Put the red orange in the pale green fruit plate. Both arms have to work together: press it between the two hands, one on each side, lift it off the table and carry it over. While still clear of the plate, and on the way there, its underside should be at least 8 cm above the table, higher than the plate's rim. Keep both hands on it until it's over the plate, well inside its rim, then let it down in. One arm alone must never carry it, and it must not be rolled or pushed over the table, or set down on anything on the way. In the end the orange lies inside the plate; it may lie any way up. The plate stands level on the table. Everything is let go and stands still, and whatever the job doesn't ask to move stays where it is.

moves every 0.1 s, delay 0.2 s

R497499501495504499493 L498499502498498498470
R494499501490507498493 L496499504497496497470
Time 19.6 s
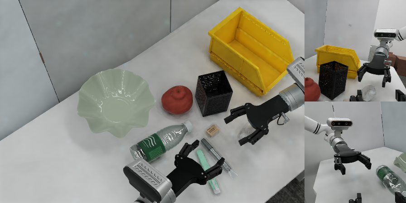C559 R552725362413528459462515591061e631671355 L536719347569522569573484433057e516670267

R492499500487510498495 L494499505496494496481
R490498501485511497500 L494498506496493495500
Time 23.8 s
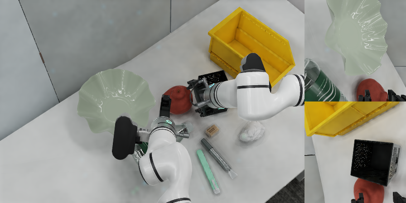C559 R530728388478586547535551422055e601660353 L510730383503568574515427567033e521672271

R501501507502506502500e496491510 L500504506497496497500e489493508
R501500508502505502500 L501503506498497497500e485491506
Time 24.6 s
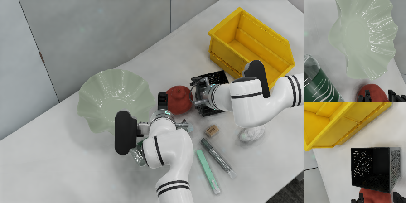C559 R532730392482583552522555419055e598655356 L510734387501572569504431572033e517668276

hold
hold
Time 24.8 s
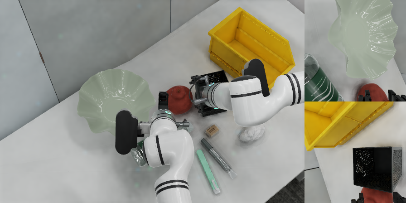C559 R532729392482583552522555420055e598655356 L509733387501572569504431572033e516667276

hold
R497507504496499498500 L499507506499501498500
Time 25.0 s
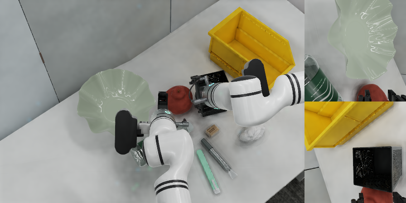C559 R532729392482583552522555419055e598655356 L509733387501572570504431572033e516667277

R495513508493498496500 L498514511498501496500
R495514509496498498500 L497513515
R496515507 L498512515
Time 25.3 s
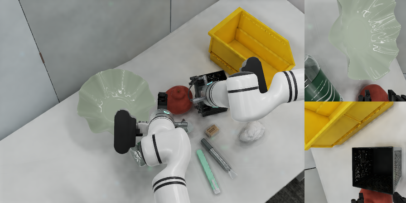C559 R531733394485587548525550417055e596653356 L508737388503573568503432573033e515665280

R500517504e495495499 L500512513
R500516502e495495499 L501510512
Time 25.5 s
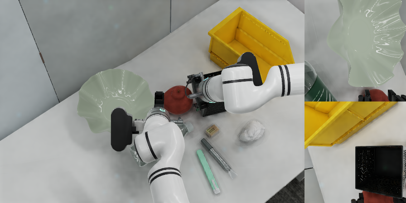C559 R531736396484587547525550417055e595652356 L507740391503573568503432573033e516663284

R500511505 L502507512e504489519
R500509505 L503506510
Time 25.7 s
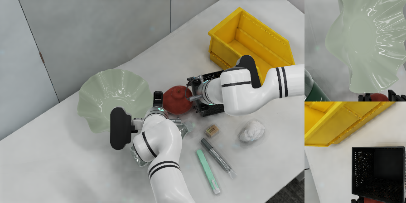C559 R531740397484587547525549417055e594651356 L507743393504573568503432573033e517661289

R498508501 L504503508
R496506500 L508503506
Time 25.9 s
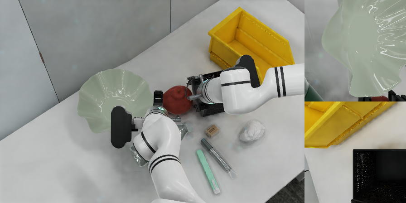C559 R531741399484587547525550417055e594651356 L506744395503573568503432573033e518659292

R493503498 L511501504
R490501496 L511500503
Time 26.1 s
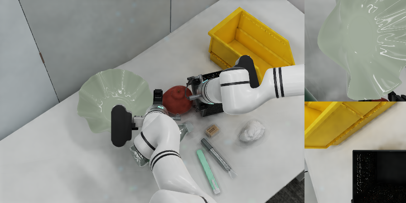C559 R531742400484587547525550417055e592651354 L508745396503573568503432573033e519658294

R491497495 L508498500
R492493494 L505496498
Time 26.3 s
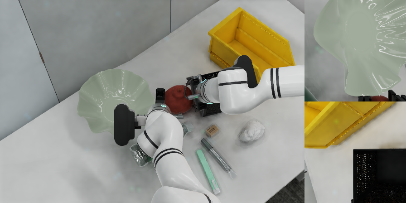C559 R530743400486587547525549417055e590650353 L509744397503573569502431573033e519659294

R494487497 L504490499
R495483500 L504485499
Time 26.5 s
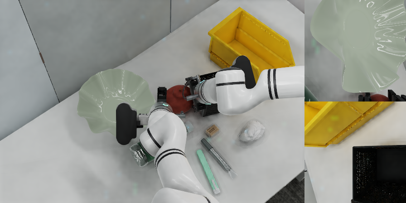C559 R530742399485587547526549417055e590649353 L509743397503573569502431573033e518659293

R495477501 L503479499e480496489
R495472500 L503477498e479494489
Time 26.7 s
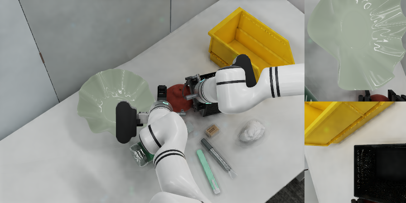C559 R530738399486587547526549417055e591649355 L510740397503573569502431573033e516659291

R494468500 L501472498
R494467500 L502470498
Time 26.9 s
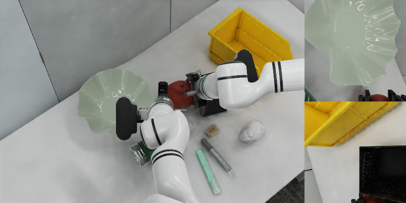C559 R530732398486587547526549417055e593648359 L510733397503573569502431573033e511658289

R495468501 L502471499
R495468501 L502472499
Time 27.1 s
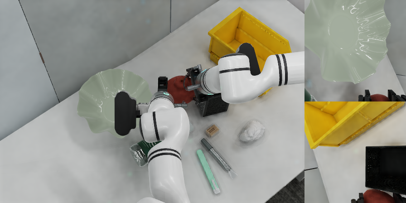C559 R530725398486587547526549417055e594646361 L510727397503573568502432573033e509656287

R495480501 L502484499
R495492501 L502496500
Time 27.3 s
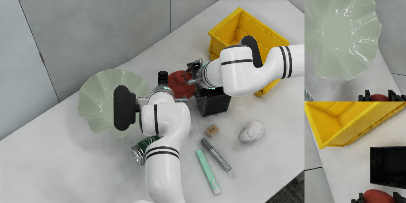C559 R530721398486587546526549417055e594645362 L510723397503573568502432573033e507656287

R496498499 L503501499
R496498500 L504501499
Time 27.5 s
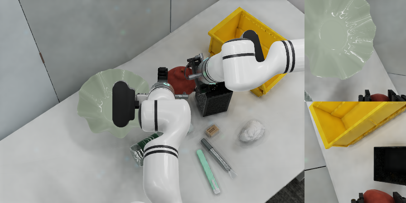C559 R529719398485587547526549417055e594644363 L509721397503573568503431573033e506655286

R496498500 L504501500
R497499500 L504501500
R497499500 L504501499
R498499500 L505500499
R498500500 L504501499
R497500500 L504501500
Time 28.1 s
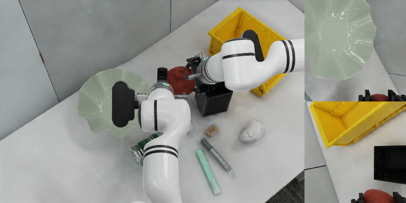C559 R529719398485587547526549417055e594644363 L509721397503573568503431573033e506655286

R497499500 L503501500
R497499500 L504501499
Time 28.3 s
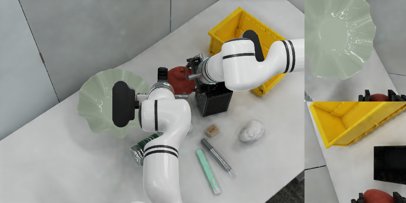C559 R529719398485587547526549417055e594644363 L509721397503573568503431573033e506655286

R497499500 L504501499
R497499500 L504501499
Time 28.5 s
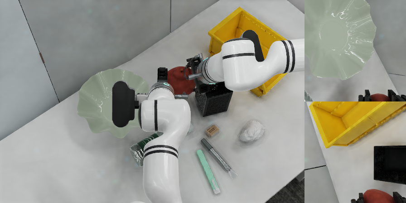C559 R529719398485587547526549417055e594644363 L509721397503572569503431572033e506655286

R497499500 L503501499
R497499500 L503501499
R488499498501497503500 L494501497501500499500
R479499497501494506500 L485501494502498499500
R471500495501490508500 L477502491502496498500
R469500495501489509500 L475502490502497498500
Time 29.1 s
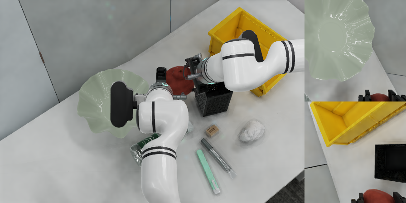C559 R526719398481586547527550418055e594645363 L506721396502571570502430571033e505655284

R467499495500489509500 L473501490503496498500
R467499495500489509500 L472501491503496498500
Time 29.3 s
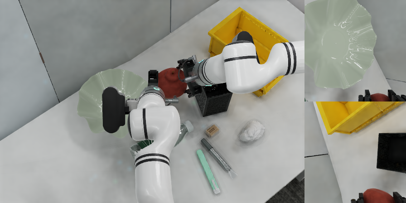C559 R519720397470584545532553421055e595646363 L499721394501570572499428570033e503656281

R467499495500490509500 L473501491502496498500
R467499495500489509500 L473501490502496498500
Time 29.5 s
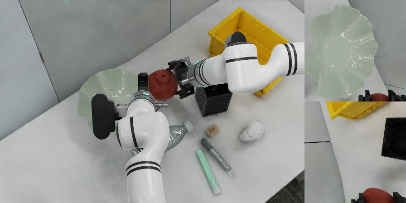C559 R514719396464583543534554423056e596646364 L495721392500568573498427568033e502656279

R467500493500489509500 L474502489503496498500
R468500493500489509500 L474503489503496498500e500505491
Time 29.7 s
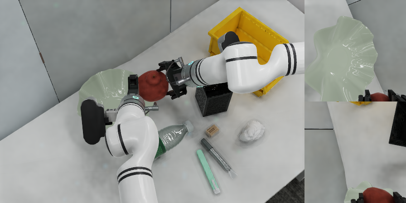C559 R508719396456581540536556426056e596647363 L489720391498566575496425566033e501656277

R471507492499489508500 L477511490502497498500
R477513493498490507500 L484517491501497498500
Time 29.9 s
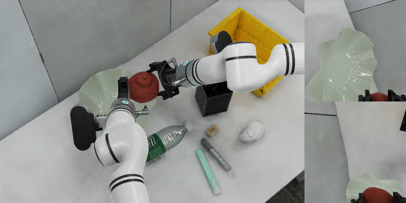C559 R501719395448577537539559429056e596647363 L482720389496564577494423564033e501656275

R485510494498494505500 L492514494501497497500
R492511495499498503500 L498514497
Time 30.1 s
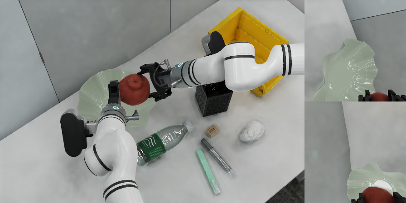C559 R497722394442575532542561432056e596648362 L478722387495563577492422563033e501657275

R495513496499498502500 L501516498
R496512495 L503515498
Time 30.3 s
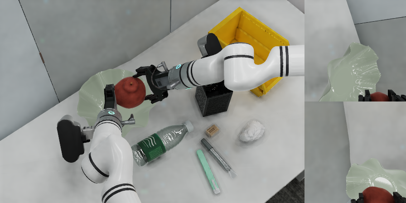C559 R495724394440574531541561433056e595648361 L477725387495562578490422562033e502658275

R496509496 L503511500
R497505495 L503508500
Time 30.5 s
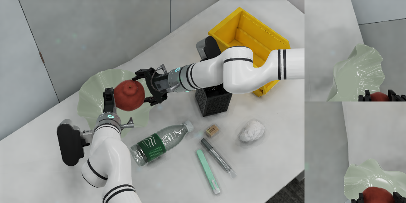C559 R495727394440574530542561433056e594649359 L476728387495562578490422562033e504659276

R497504495 L504507500
R497505496e496496499 L504507500
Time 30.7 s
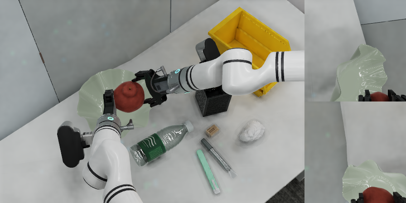C559 R495728394440574530542561433056e594649359 L476729387495562578489422562033e504659277

R498506496e496496499 L504508499
R497504498 L504507501
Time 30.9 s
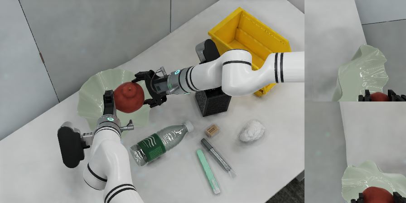C559 R495730393440574530542561433056e593649358 L476730386495563578490422562033e505659278

R498505498 L504508500
R498504496 L504507499
